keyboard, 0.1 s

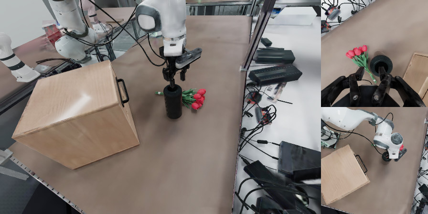R 34 430 539, 3 100 3, -80 4 -60, 46. Camera 652, -9 74 66, 99 12 0

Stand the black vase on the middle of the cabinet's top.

> f3 x1
